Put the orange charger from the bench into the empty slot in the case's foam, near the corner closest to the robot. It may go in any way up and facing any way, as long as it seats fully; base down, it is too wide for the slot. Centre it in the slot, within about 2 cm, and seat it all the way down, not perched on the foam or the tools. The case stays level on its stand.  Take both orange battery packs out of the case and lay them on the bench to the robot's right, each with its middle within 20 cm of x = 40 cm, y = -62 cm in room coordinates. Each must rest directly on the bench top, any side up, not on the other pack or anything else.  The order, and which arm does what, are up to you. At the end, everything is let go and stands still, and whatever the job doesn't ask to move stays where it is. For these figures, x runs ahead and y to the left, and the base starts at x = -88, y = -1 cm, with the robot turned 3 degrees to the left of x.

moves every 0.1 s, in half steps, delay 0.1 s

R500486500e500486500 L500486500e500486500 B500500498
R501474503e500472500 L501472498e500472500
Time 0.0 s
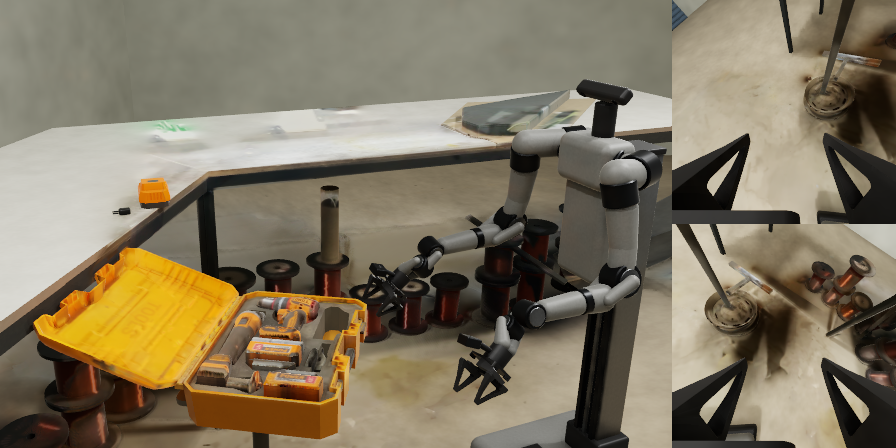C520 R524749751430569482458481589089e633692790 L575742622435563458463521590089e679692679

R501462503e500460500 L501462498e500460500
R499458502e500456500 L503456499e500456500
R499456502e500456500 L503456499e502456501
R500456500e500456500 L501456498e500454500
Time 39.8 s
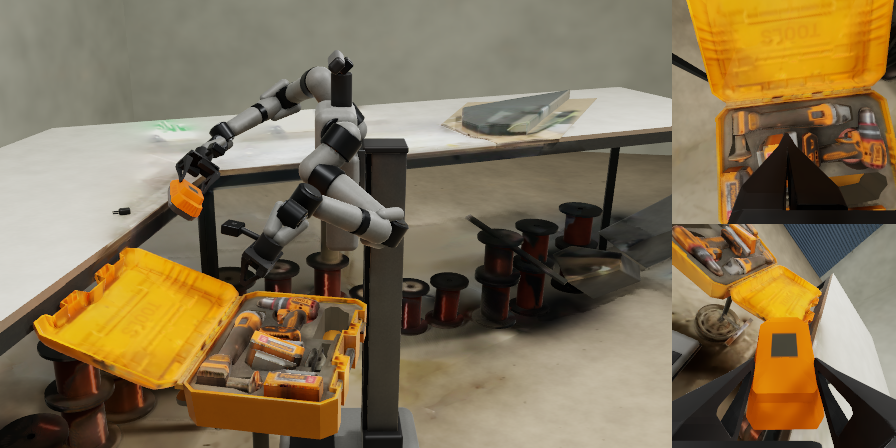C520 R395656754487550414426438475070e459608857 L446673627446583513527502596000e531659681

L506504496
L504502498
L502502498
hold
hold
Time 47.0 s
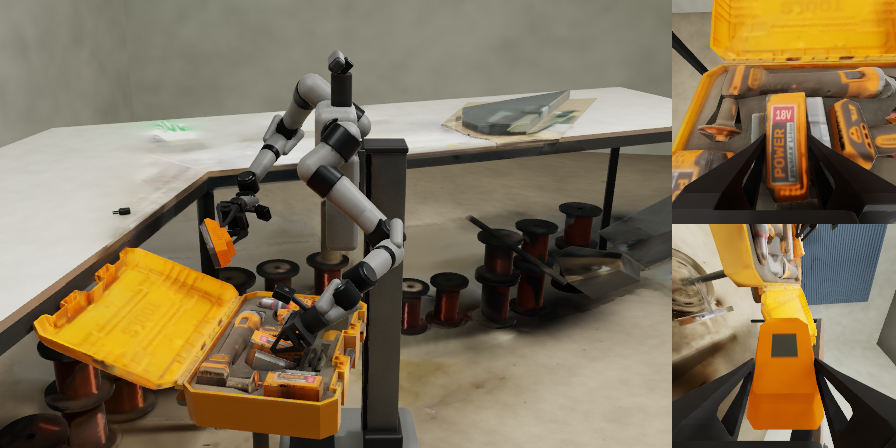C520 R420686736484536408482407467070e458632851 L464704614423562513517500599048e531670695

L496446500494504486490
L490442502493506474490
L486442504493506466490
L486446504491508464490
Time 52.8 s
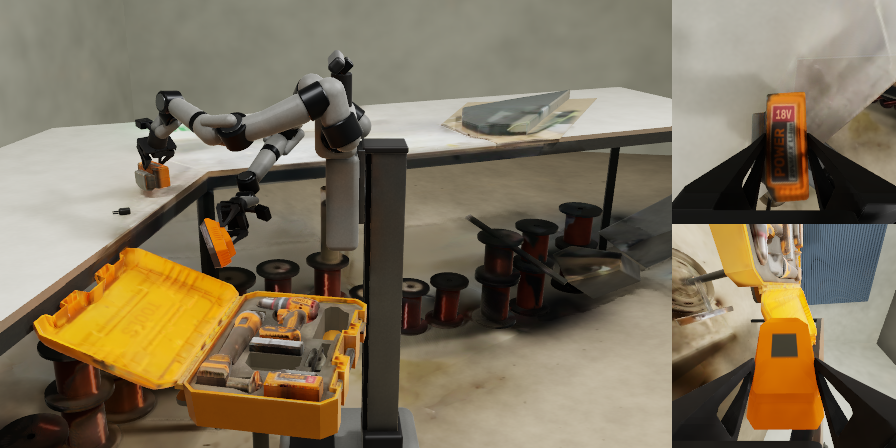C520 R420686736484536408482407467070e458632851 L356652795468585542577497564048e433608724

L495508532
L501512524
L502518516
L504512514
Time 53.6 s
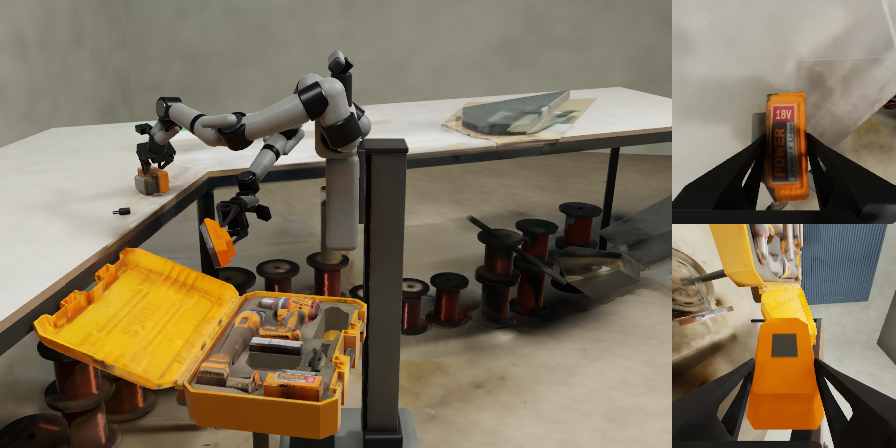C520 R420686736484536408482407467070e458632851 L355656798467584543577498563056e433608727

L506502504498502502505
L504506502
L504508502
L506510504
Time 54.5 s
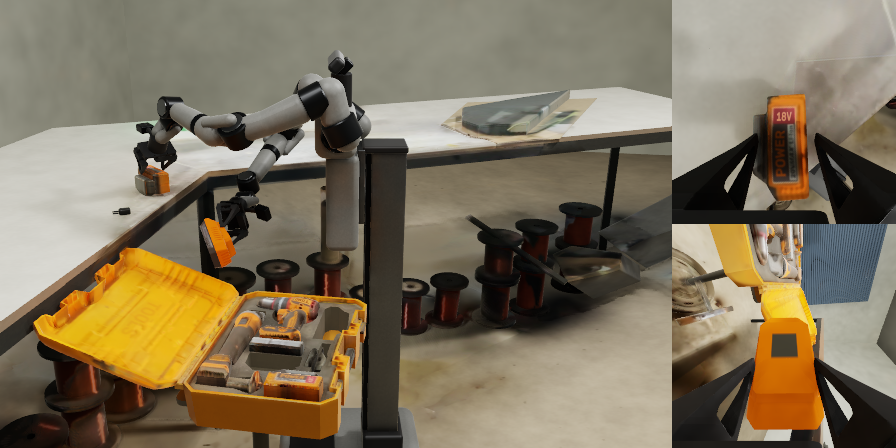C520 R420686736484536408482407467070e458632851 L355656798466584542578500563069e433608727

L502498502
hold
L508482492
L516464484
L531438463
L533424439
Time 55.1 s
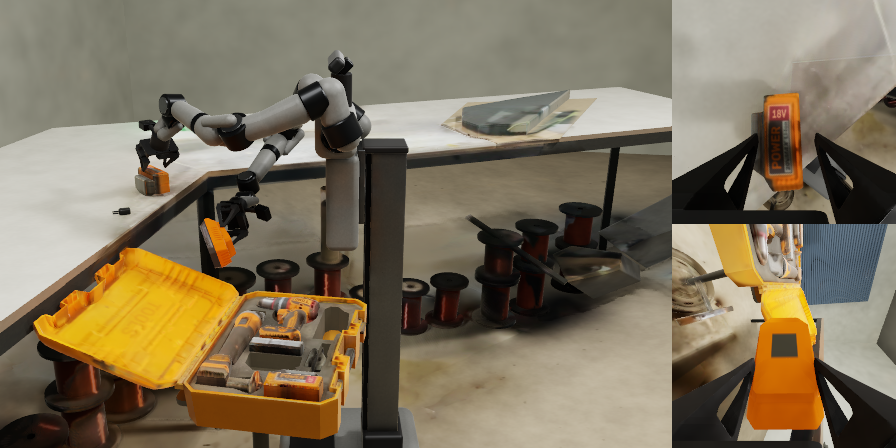C520 R420686736484536408482407467070e458632851 L358652797466584543579500562069e433608724

L536446401502494498500
L541478375500490498500
L543508355500488496500e539508369
L543520351498488494500e555488367
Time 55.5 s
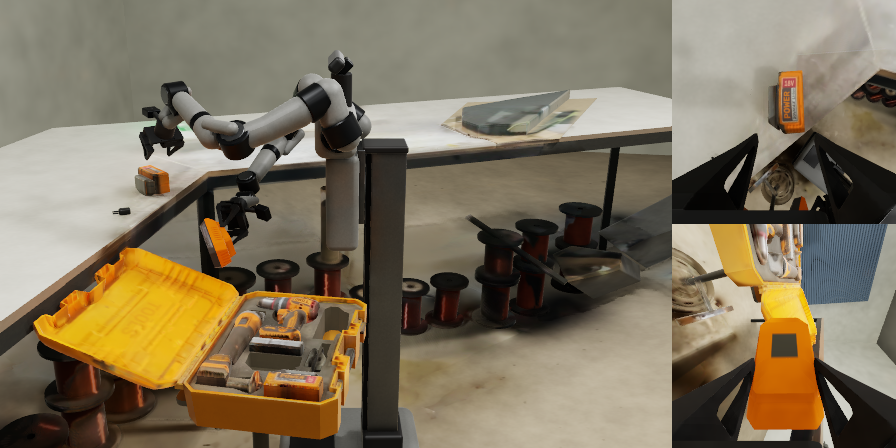C520 R420686736484536408482407467070e459632851 L365642780464583543577500564069e436609706

L539508355500490496500
L537500359500490500500
L543510363502490498500
L549520363500490494500e592464404
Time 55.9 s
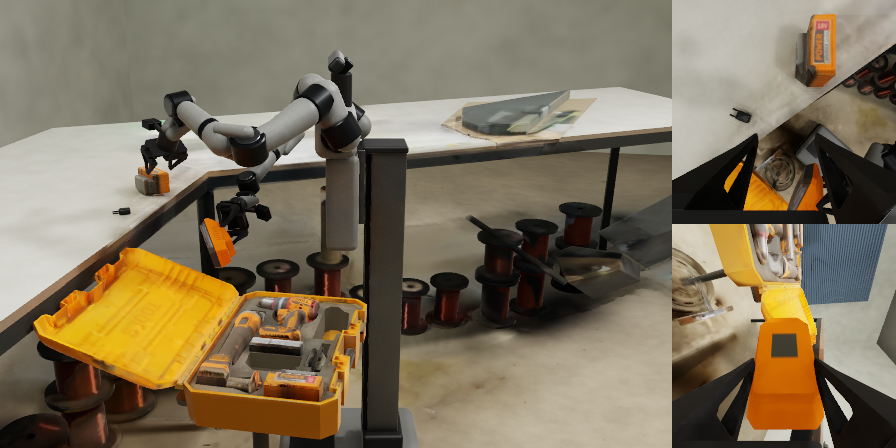C520 R420686736484536408482407467070e459632851 L372644752462584539572501569069e448607683

L547522363500490496500e598458414
L547522365500492496500
L543526365500492500500
L537536355494490500500
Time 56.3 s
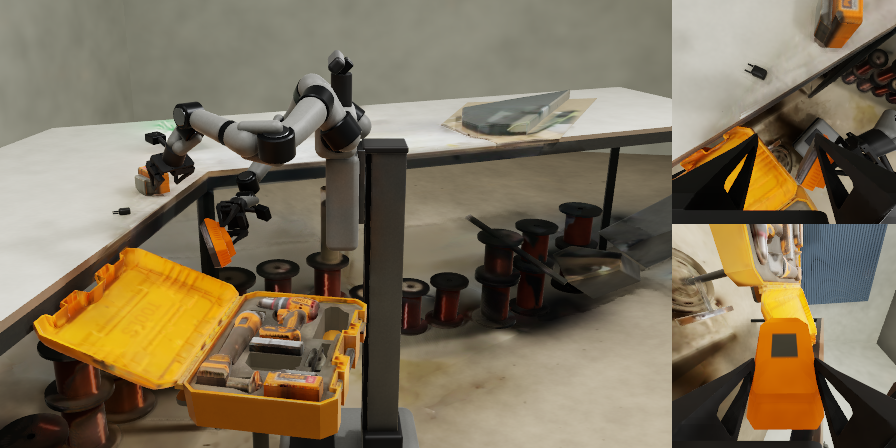C520 R420686736484536408482407467070e459632851 L381648728462584540569497572069e466601667

L539542357494490500500
L539540361494490500500
L541546363494492500500
L543548363494492498500
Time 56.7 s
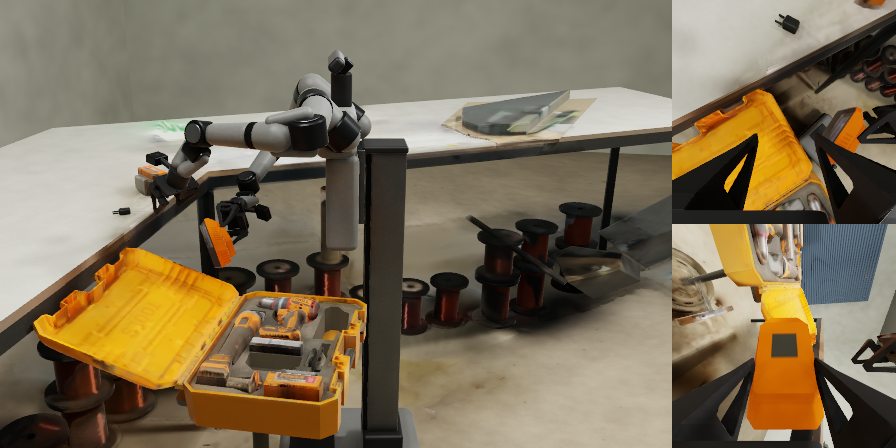C520 R420686736484536408482407467070e459632851 L388655702459583537564497577069e484592661

L549552365494492498500
L551548363494490498500
L559544363494490498500
L563540369494492498500
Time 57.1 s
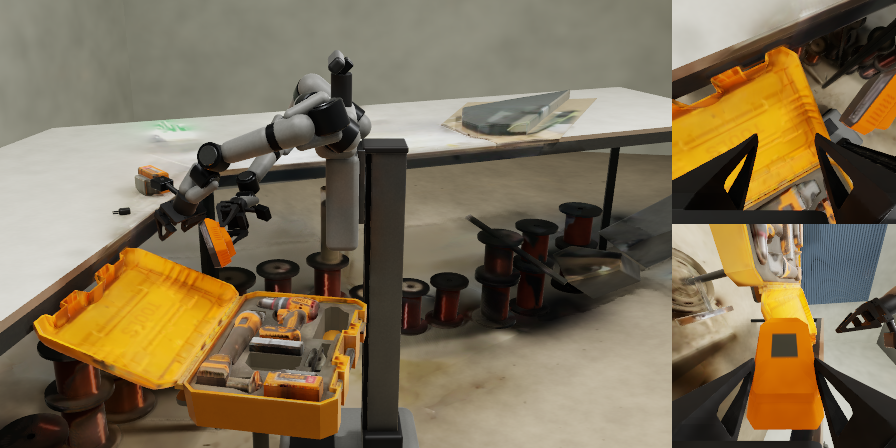C520 R420686736484536408482407467070e459632851 L397665678457583535559497580069e495584661

L573536371494490498500
L578534376494488496500
L584528382494486496506
L588524386496486496506
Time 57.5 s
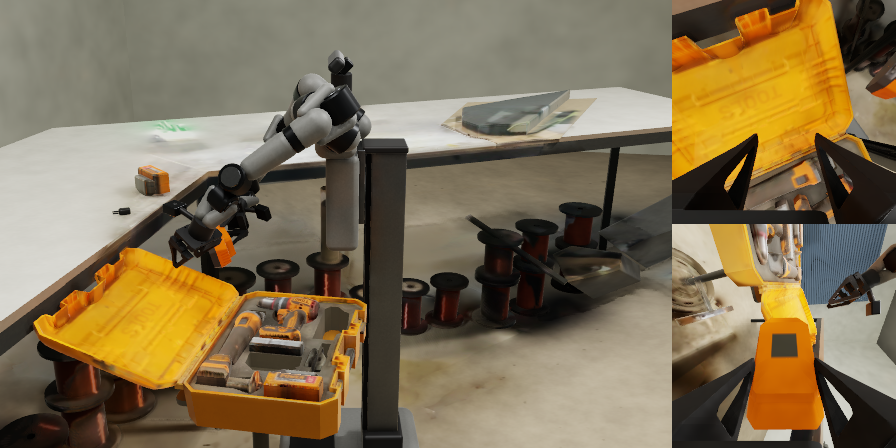C520 R420686736484536408482407467070e459632851 L410672655455584530552498585070e500579664

L596522392496484496506
L598518396496484496500
L598514402498484498505
L596512400500482498500
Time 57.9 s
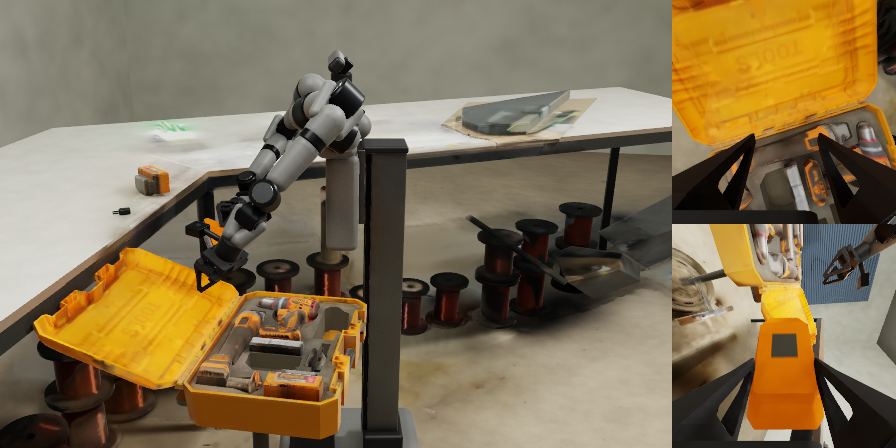C520 R420686736484536408482407467070e459632851 L428678634454585523544499590076e502576666

L598514402502480498505
L594514404500482500500
L594514406500482500505
L592518408502482500500
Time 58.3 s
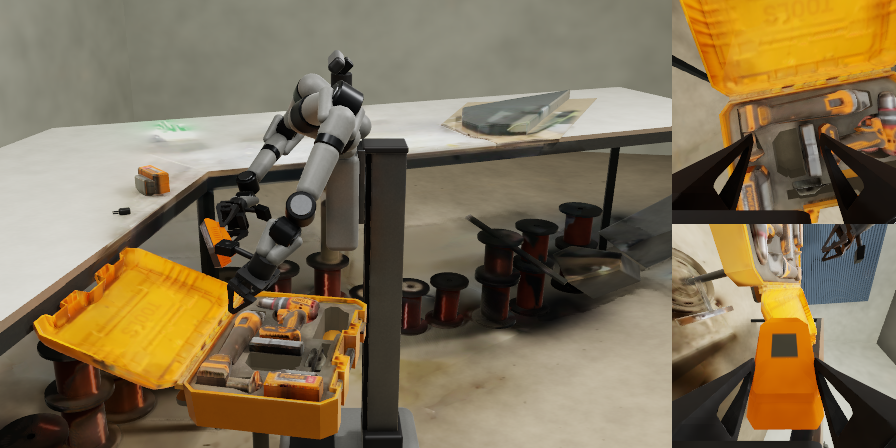C520 R420686736484536408482407467070e459632851 L448680613452586516533500595082e502579665

L588520412504484500505
L590522412502484498500
L578534422502486500505
L569548431502486500500
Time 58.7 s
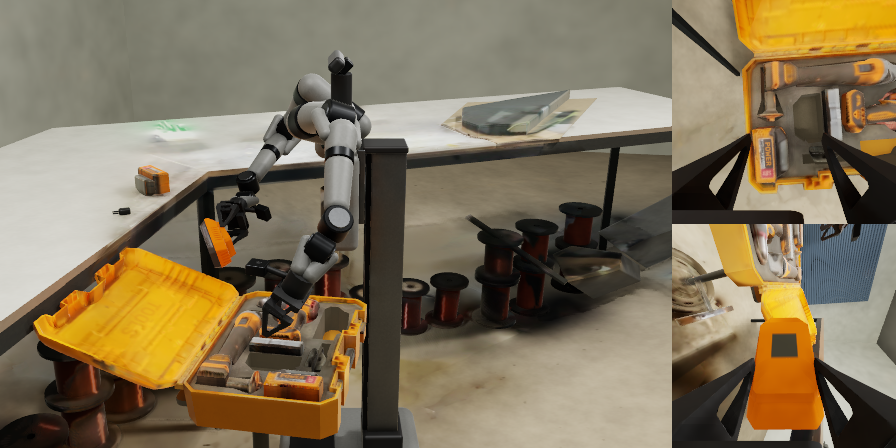C520 R420686736484536408482407467070e459632851 L467683594451586511522500598087e498590661

L543568459504492500500
L524578478
L506566494
L502548496
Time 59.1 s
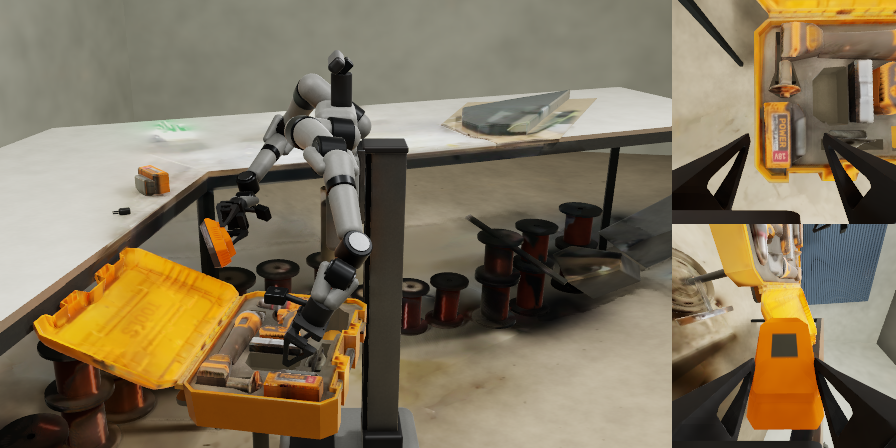C520 R420686736484536408482407467070e459632851 L476695585451587509518500598089e494607658

L500522498
L496504496
L496496498
L494494498
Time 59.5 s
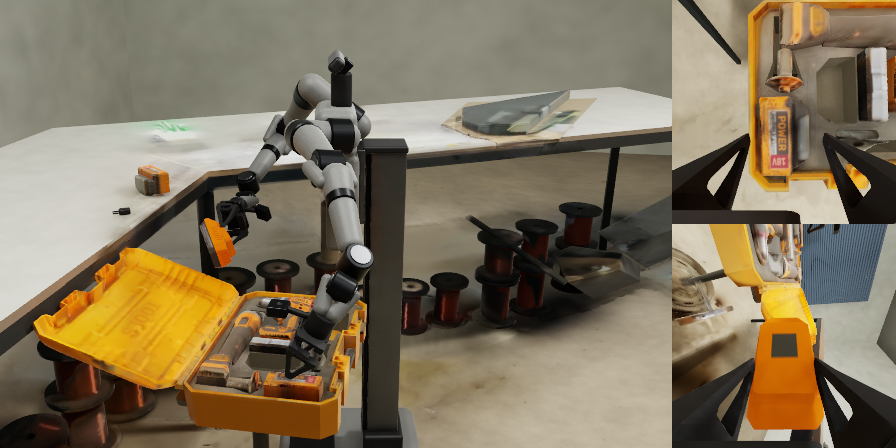C520 R420686736484536408482407467070e459632851 L477700585452587510518499598089e494614658

L494494498
L494494498
L496496500
L498496500
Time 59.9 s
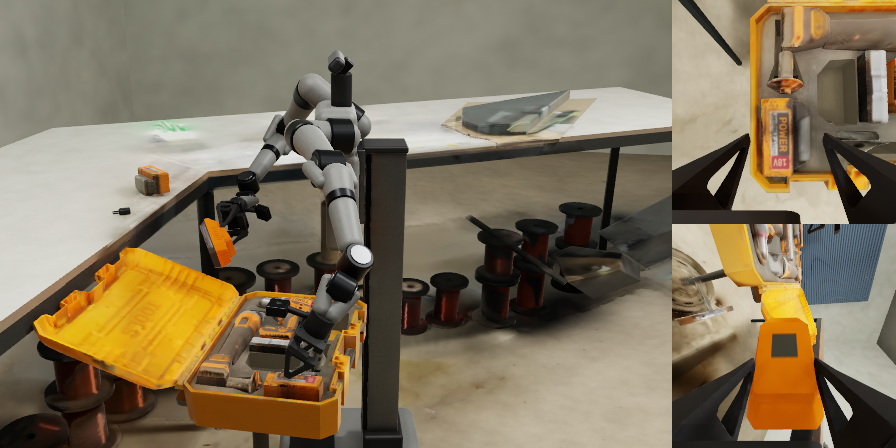C520 R420686736484536408482407467070e459632851 L476699584451587510517499598089e494614658

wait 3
L500516502498498500500
L502534502
L502544504
L504546506500498500500
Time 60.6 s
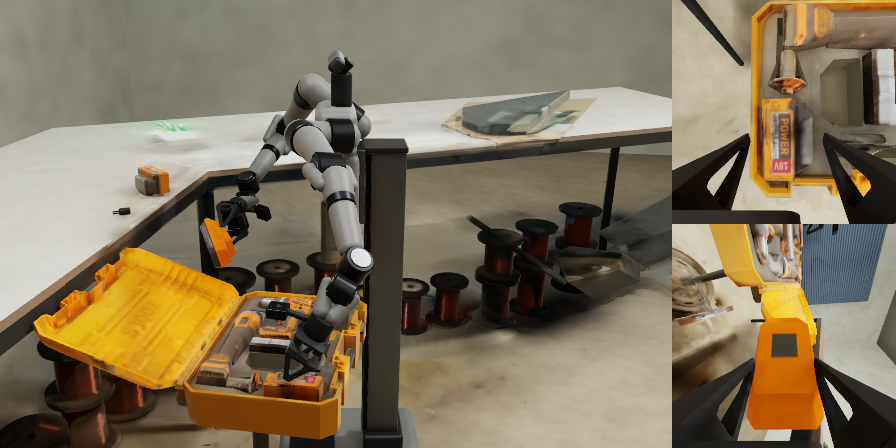C520 R420686736484536408482407467070e459632851 L476702584450586508516500599089e494616658

L506536504
L506530500
L504526498500500498495
L506528502500502496495
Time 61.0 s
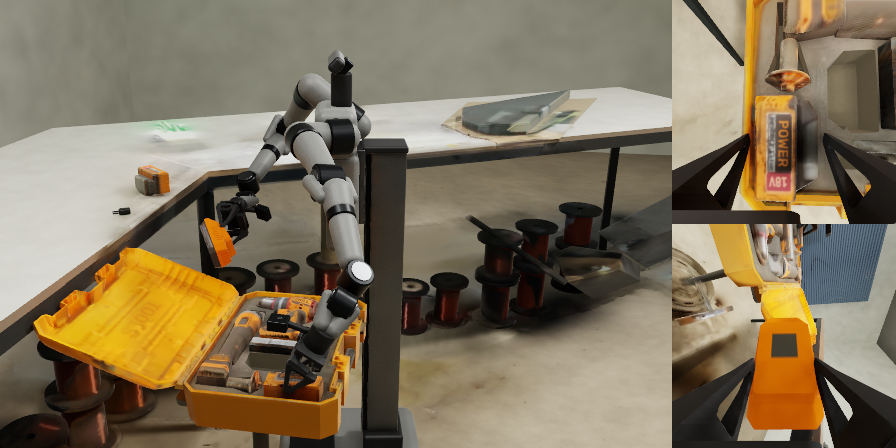C520 R420686736484536408482407467070e459632851 L475708584448585507515501599088e493623658

L510522508502502494500
L514516506502502494500
L512506504500502494460
L514506504500502492460
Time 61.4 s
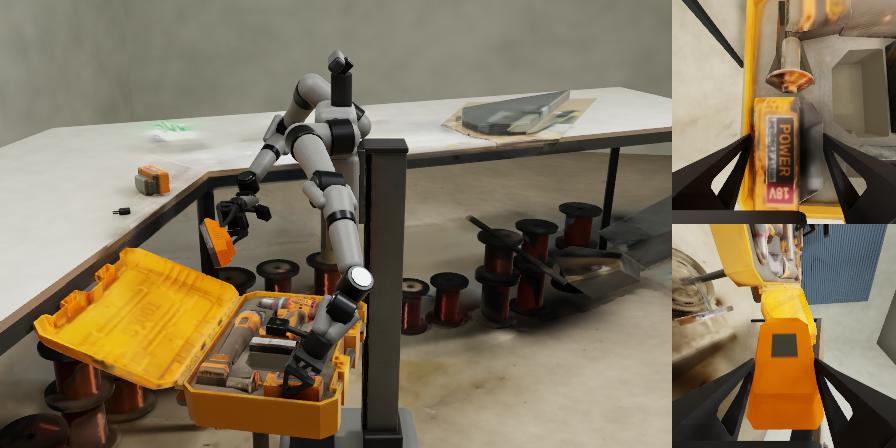C520 R420686736484536408482407467070e459632851 L474711584447584508516501599080e493627659

L510504498498500494460
L510506500500500494460
L512506500500500494460
L512506500
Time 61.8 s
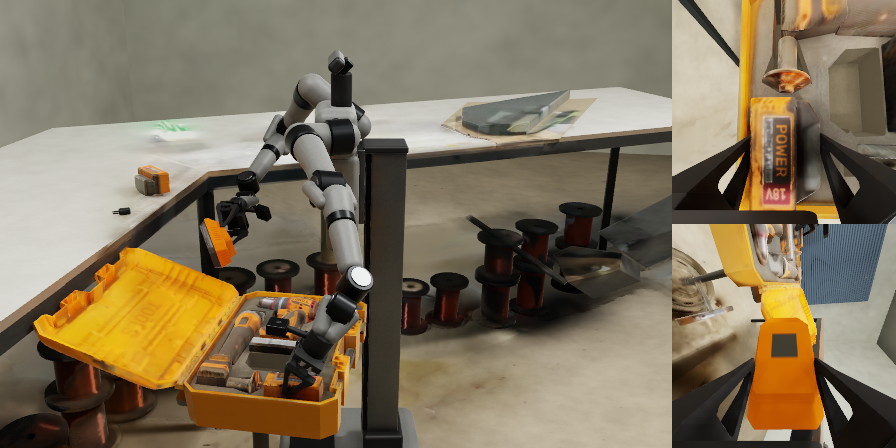C520 R420686736484536408482407467070e459632851 L474711585447585508516500599076e493627659

L512504500
L512504500
L512504500
L510504498
L510504498
L510504500
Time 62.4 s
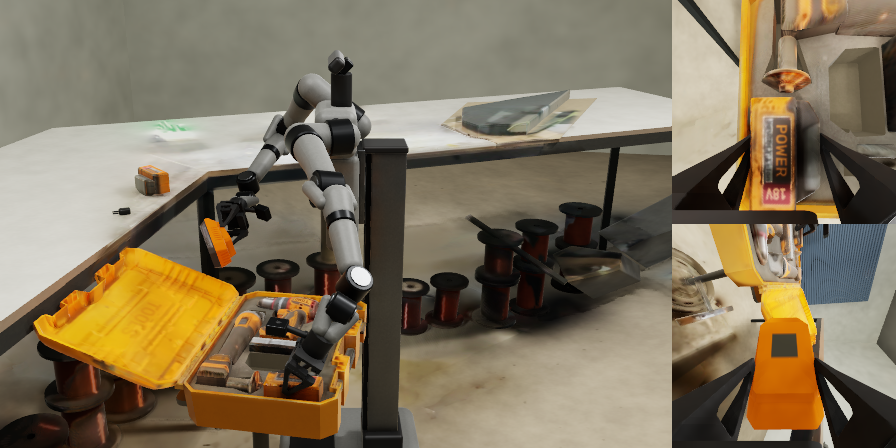C520 R420686736484536408482407467070e459632851 L474711585448585509516500599076e493627659

L510504500
L510504500
L510504500
L510504500
L510504500
L510504500
L510504500
L510504500
L508504500500500496514
L510504500498500496505
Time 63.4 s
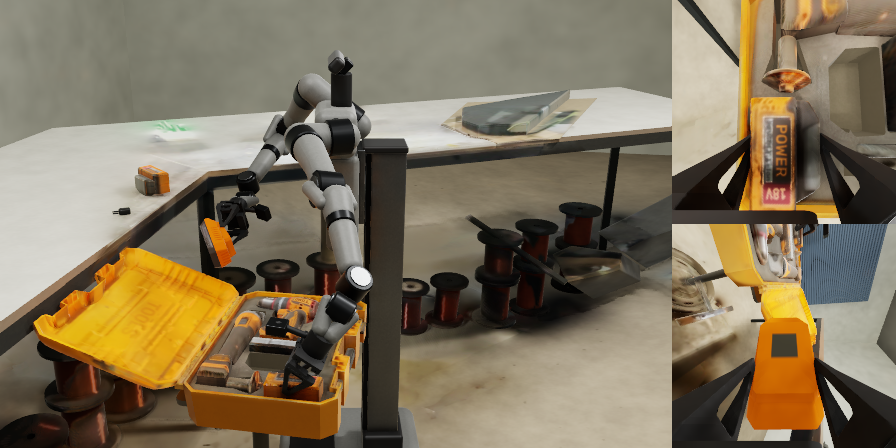C520 R420686736484536408482407467070e459632851 L474711585448585509516500599076e493627659

L510504500
L506502504
L498500506
L500498504
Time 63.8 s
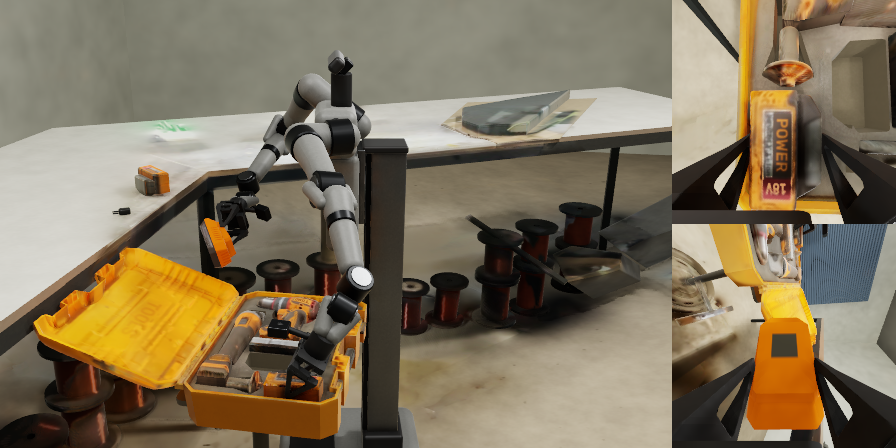C520 R420686736484536408482407467070e459632851 L476712584450586507516501599081e493627659

hold
hold
hold
hold
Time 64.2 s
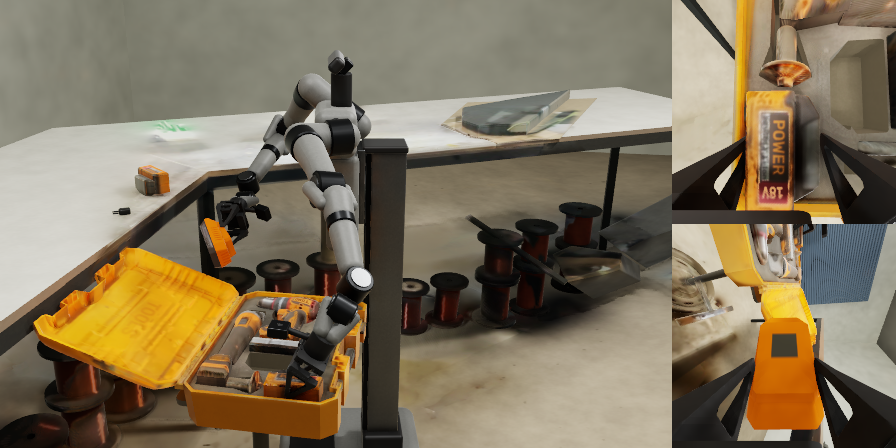C520 R420686736484536408482407467070e459632851 L476712585450586508516500599081e493627659

hold
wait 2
L500500498500500500495
L498500496500500500495
L498498496500500500460
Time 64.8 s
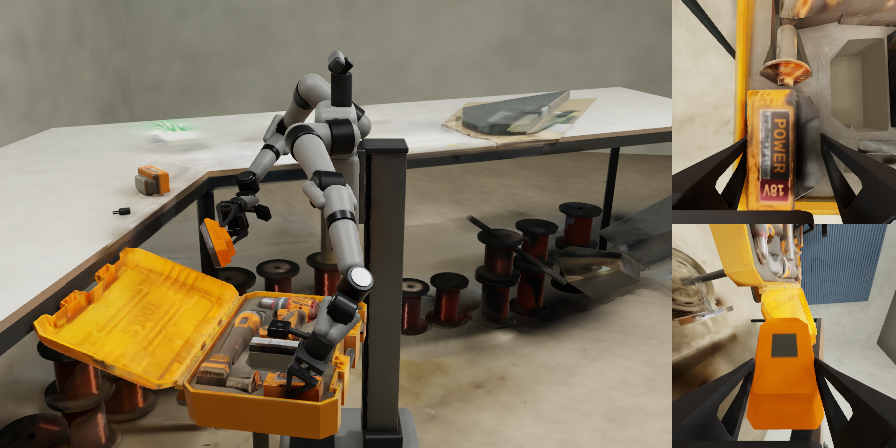C520 R420686736484536408482407467070e459632851 L476712585450586508516500599078e493627659

L500498498500498500460
L500498498500498500460
L500500498502498500460
hold
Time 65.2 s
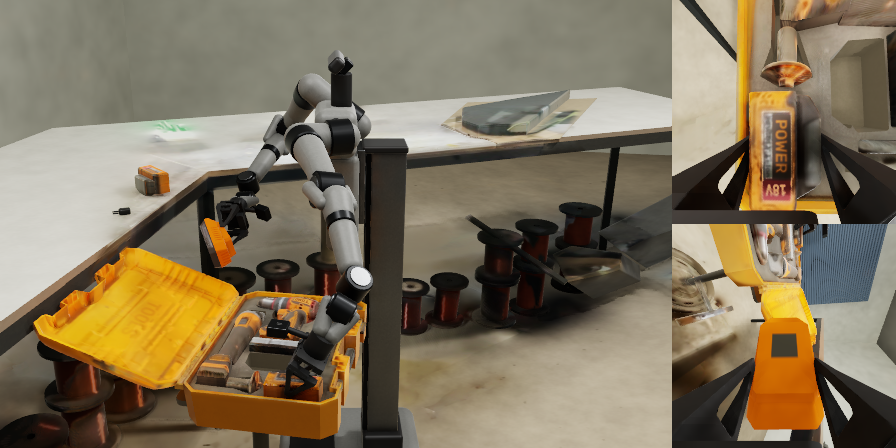C520 R420686736484536408482407467070e459632851 L476712585450586508517500599076e493628659

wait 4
L498492496
L496486494
L496478494
L496474496
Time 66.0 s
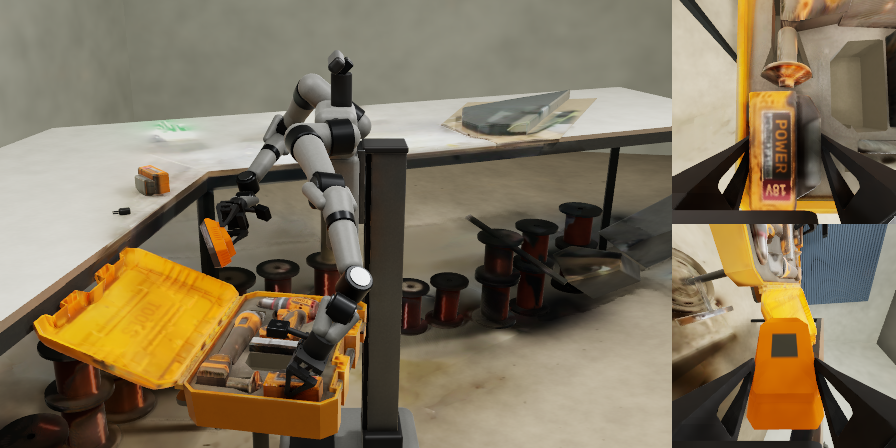C520 R420686736484536408482407467070e459632851 L476712585451586509517499599076e493627659

L496464496
L492454494
L488460494
L488470492498500506490
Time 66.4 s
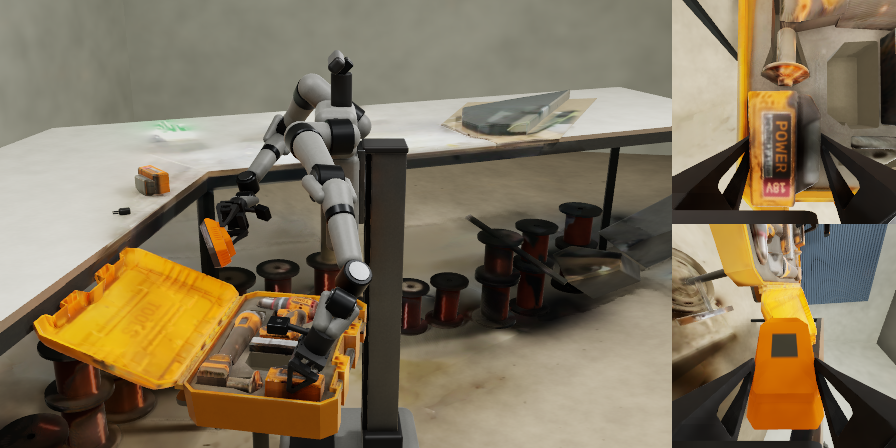C520 R420686736484536408482407467070e459632851 L477709585453588509516499599076e493623658

L486478492498500506490
L488478492498500506490
L488478492498500506490
L488478492498500506490
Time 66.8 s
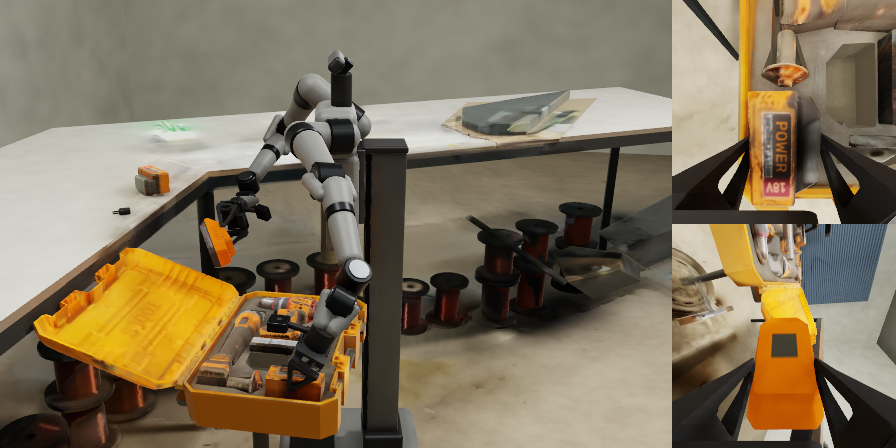C520 R420686736484536408482407467070e459632851 L477708585453588509516499599076e493622658

L488480492
L490484494
L492488494
L492488494
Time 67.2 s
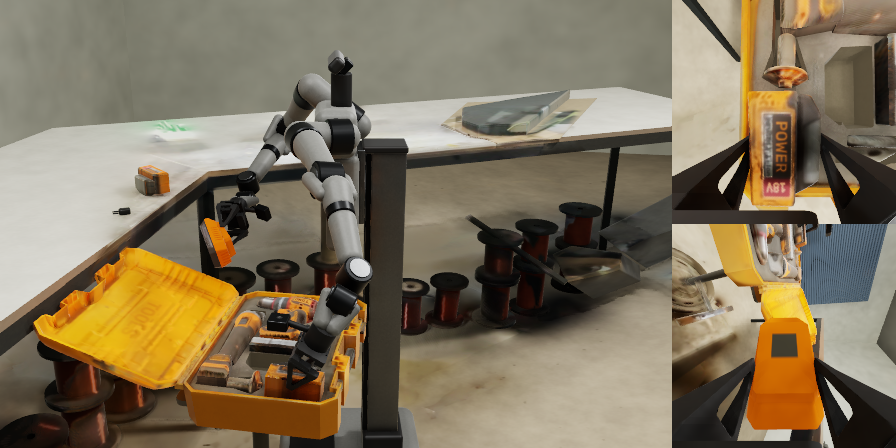C520 R420686736484536408482407467070e458632851 L477707585452587509516499599076e493621658

L494492496
L496492494
L496494496
L498494496
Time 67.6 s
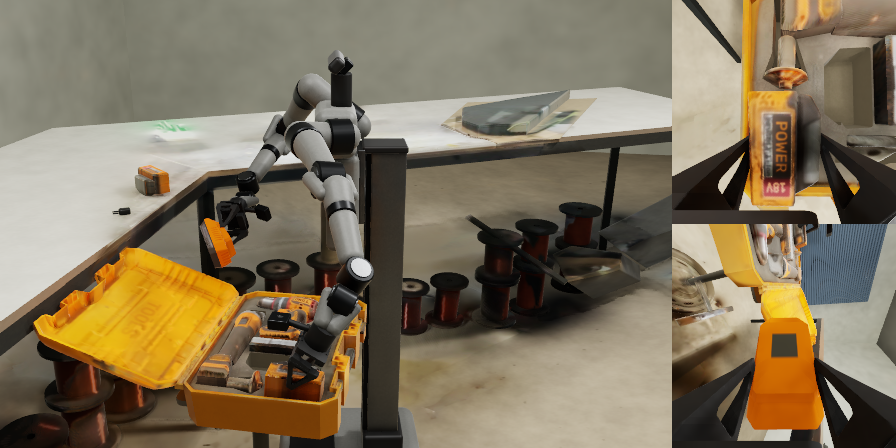C520 R420686736485536408482407467070e458632851 L477707585451587509516499599076e494621658

L498494496
L498496496
L500496498
L500496498
L500496498
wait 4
L498496500500500496490
L496492500500500494490
L496484500498500490490
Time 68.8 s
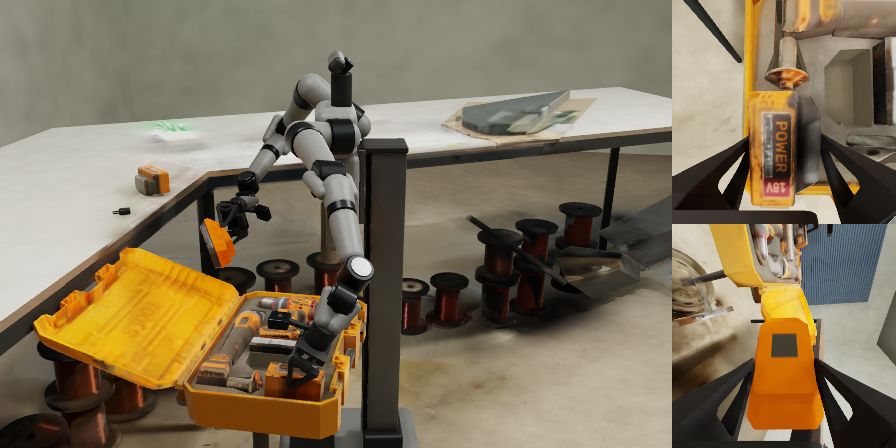C520 R420686735485536408482407467070e458632851 L477706585451587509515499599076e494620658

L496478500498502488490
L496466498498502490490
L500460498498502492490
L512478504500502492490
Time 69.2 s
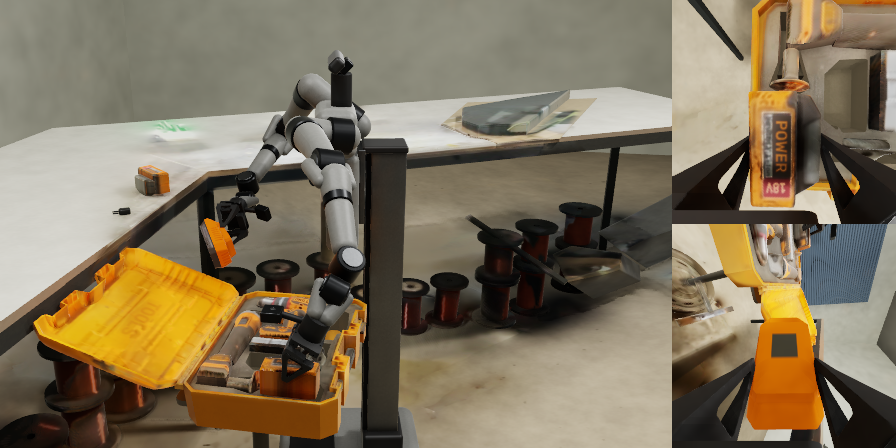C520 R420686735485536408482407467070e458632851 L473701584453588506514501599076e493613658

L524506511502504488490
L524522517506504488490
L522526521506504488490
L520522518506502490490
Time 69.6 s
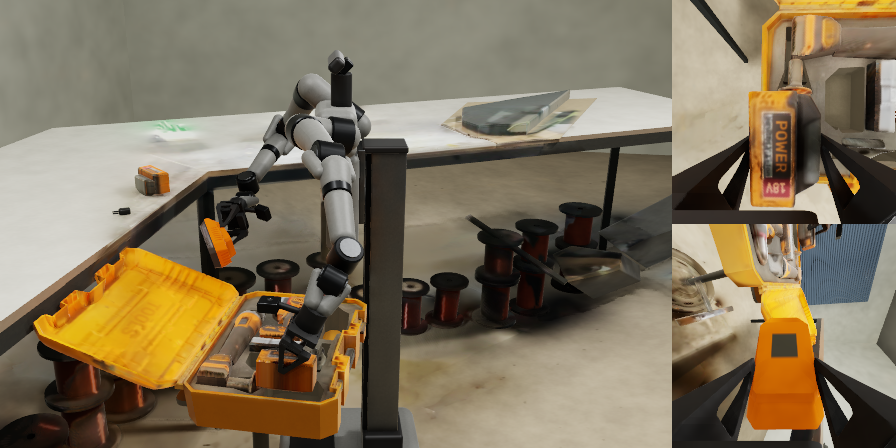C520 R420686736484536408482407467070e458632851 L473697582453588504514503599076e493609658

L520522518506502490490
L514516512504502494490
L508510508
L506506504
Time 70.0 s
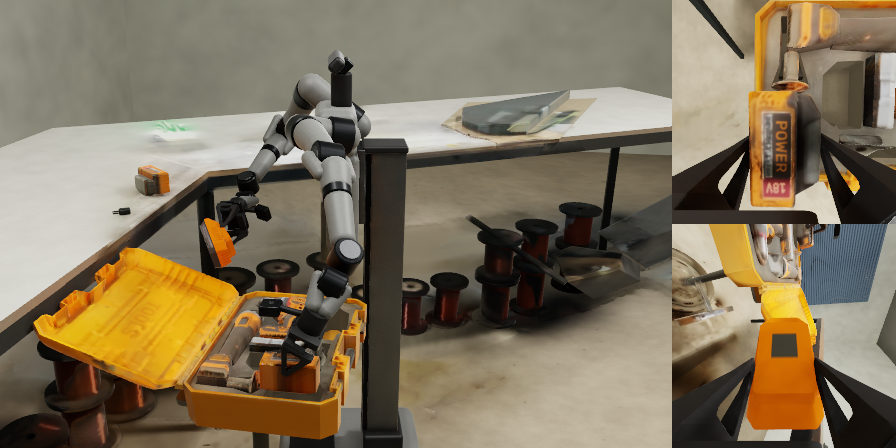C520 R420686736484536408482407467070e458632851 L474699584456590506515500599076e493610658

L504500502
L504498500
hold
hold
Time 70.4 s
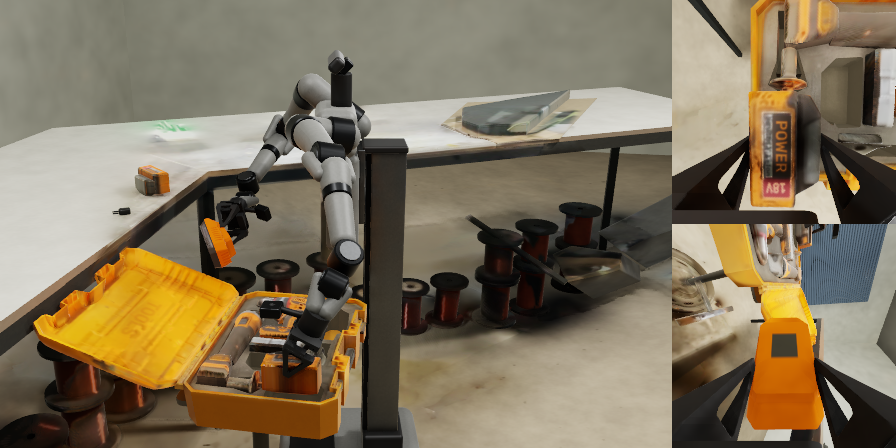C520 R420686736484536408482407467070e458632851 L475700584457590507515500599076e493609658

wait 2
L500476500
L498456502
L486420508
L474392509
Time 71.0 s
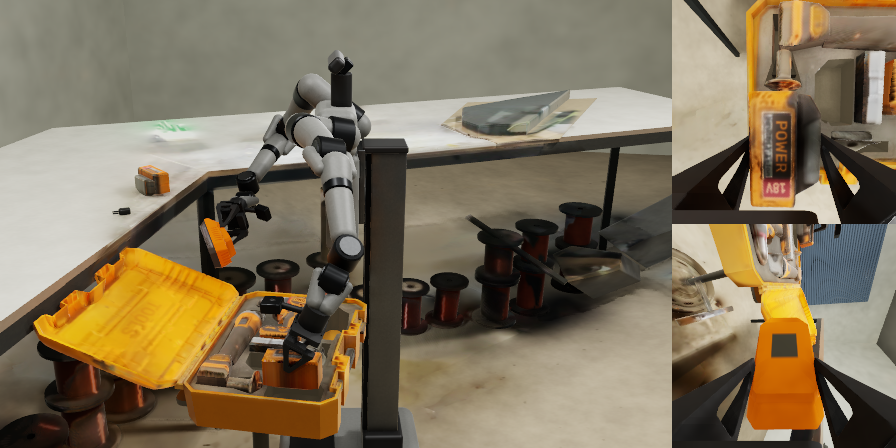C520 R420686736484536408482407467070e458632851 L475696586458590509516498599076e494604659

L435404533496510504490
L407428554496520504490
L382458577500524506490
L378472585500524504490
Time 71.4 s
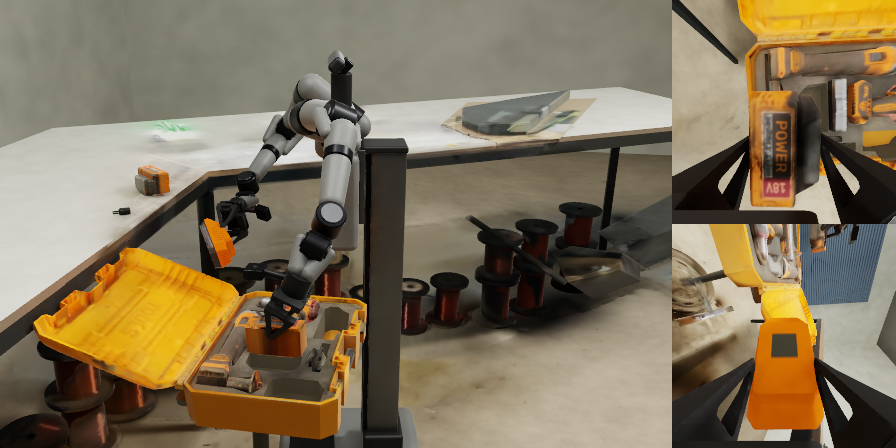C520 R420686735485536408482407467070e458632851 L464682595460591511524498597076e499587662

L382470581498522504490
L384468577498522504490
L386468577498522504490
L382472581498522504490
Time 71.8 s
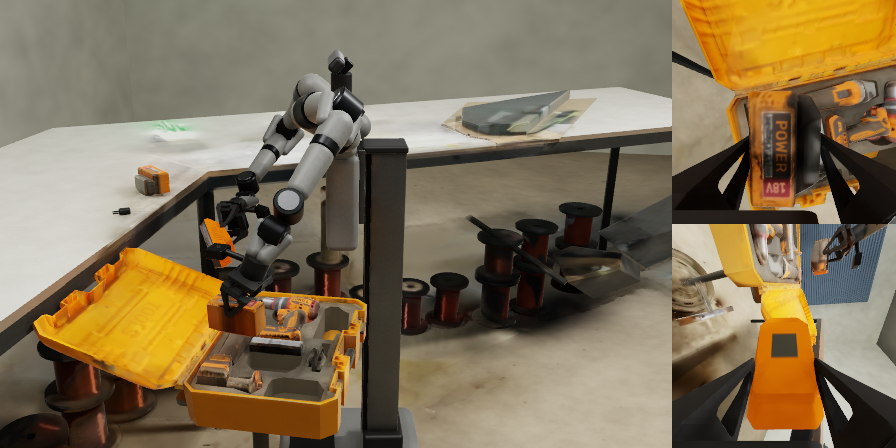C520 R420686735485536408482407467070e458632851 L443678611462591518539498592076e501581664

L378476589500524504490
L374476593502526504490
L378474597502526504490
L379472601502526504490
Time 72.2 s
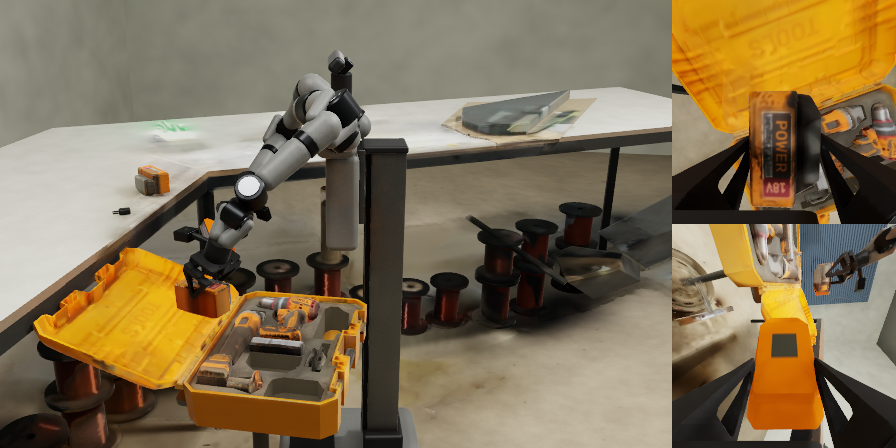C520 R420686735485536408482407467070e458632851 L422675626465591522551499586076e499582663

L387468607502526504490
L389466611502528504490
L395460619502526504490
L399454622502520506490
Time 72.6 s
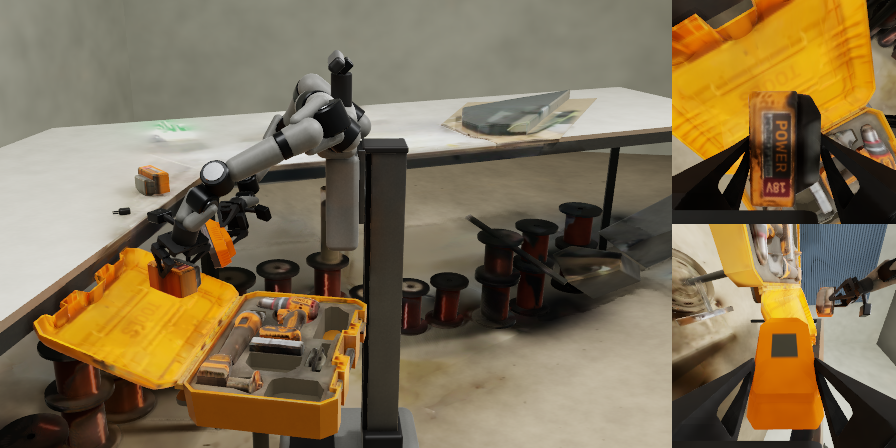C520 R420686736485536408482407467070e458632851 L403670644469591527564499577076e493587661

L409452632504518504490
L413448632502518504490
L421442636502518506490
L425436640502518506490
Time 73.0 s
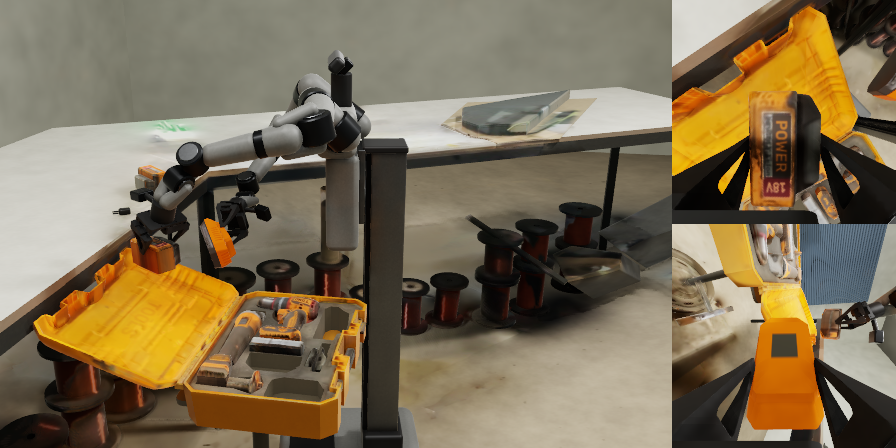C520 R420686736485536408482407467070e458632851 L388664665472591530570498571076e485592661

L431434642502516506490e438534510
L431434642500516506490e430536518
L436446646502518506490
L440460649502518502490
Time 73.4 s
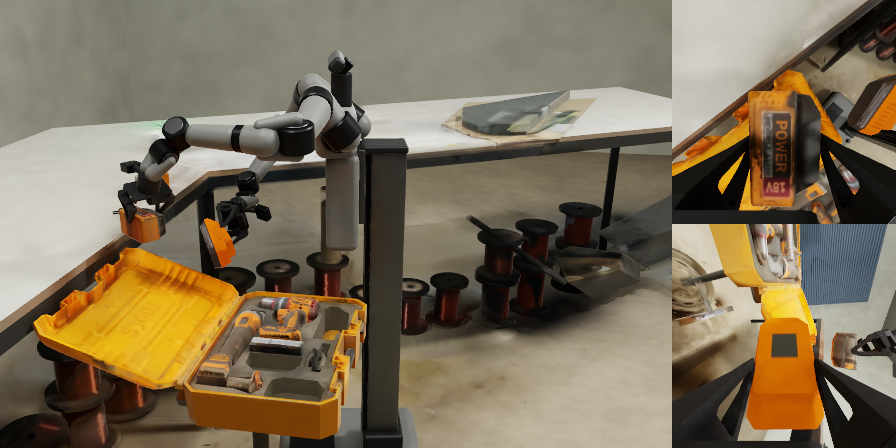C520 R420686736485536408482407467070e458632851 L376654688473591532575500566076e474597664

L436456646502518504490
L433450642502516506490
L434456648502516506490
L436462652502518504490
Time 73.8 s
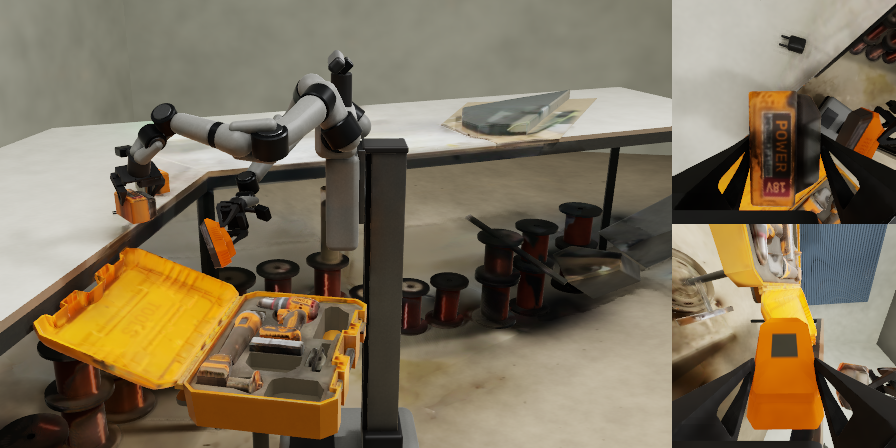C520 R420686736485536408482407467070e458632851 L365650712476591534580499559076e458601674

L438470655502520504490
L438472653502518504490
L440474655502518504490
L442476659502520506490
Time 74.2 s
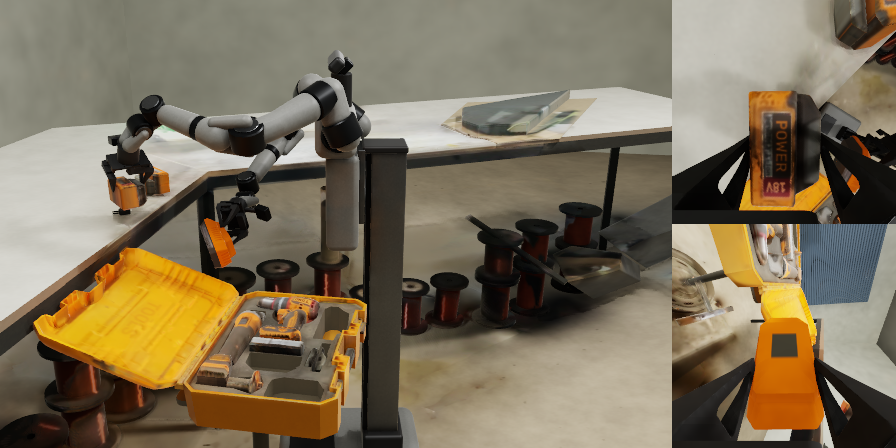C520 R420686736485536408482407467070e458632851 L353649735479591536584498554076e443602692

L446480659502522506490
L448484655502520504490
L455498631502514504490
L463512615502510504490
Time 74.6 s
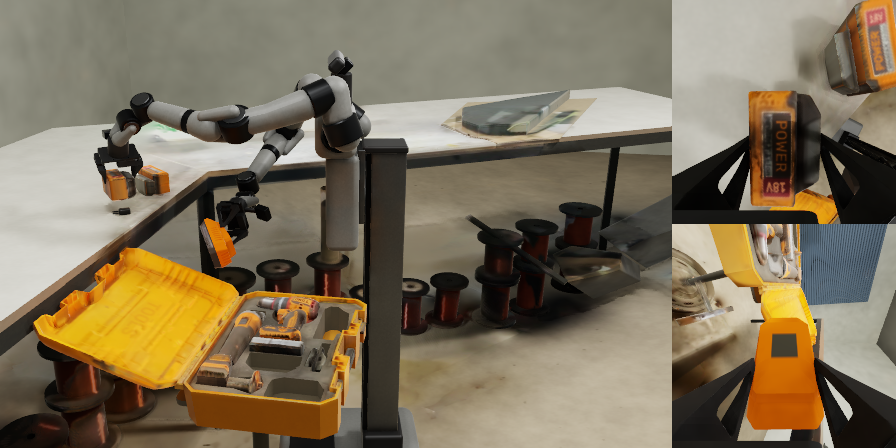C520 R420686736485536408482407467070e458632851 L341651757481591537588499547076e434601717

L478520593502510502490
L492530584500510500490
L500530570504510500490
L501520554504508502490
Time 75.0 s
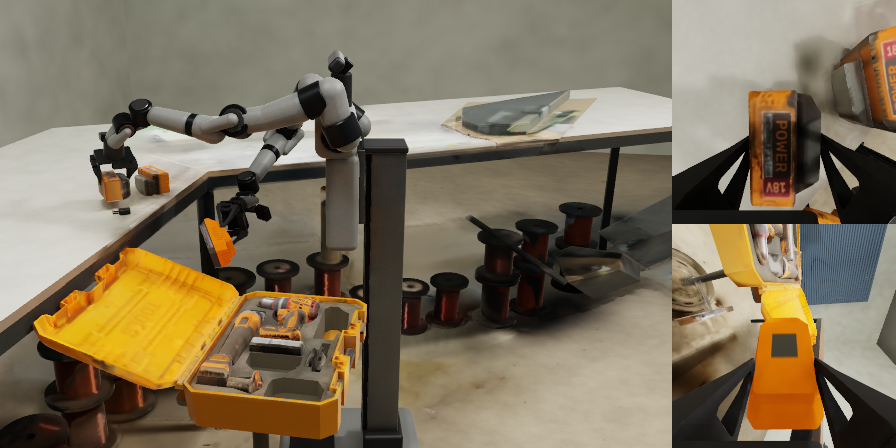C520 R420686736484536408482407467070e458632851 L335657768482591537589499546076e432604736

L497498538502506504490
L497498532502506504490
L499496530502506504490
L501492528502504502490
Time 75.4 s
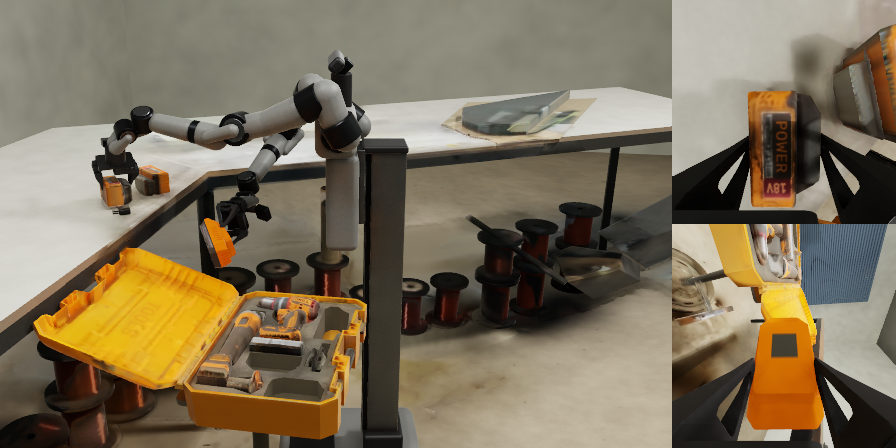C520 R420686736484536408482407467070e458632851 L335660770481591538590500544076e432609739

L502492520502504502515
L500490514502504502515
L500490514504504502514
L502492518
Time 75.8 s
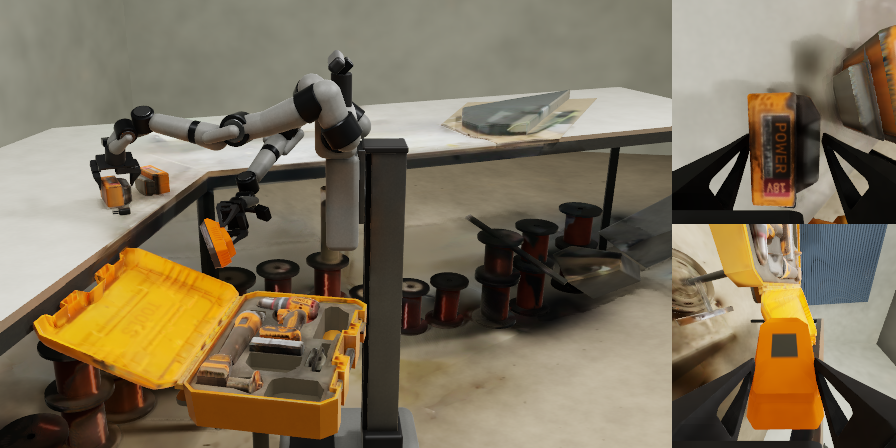C520 R420686735485536408482407467070e458632851 L335660770481591537590501544088e432609739

L502492520504504502500
L503490522506504500500
L501490522506502500500
L501492522506502500500
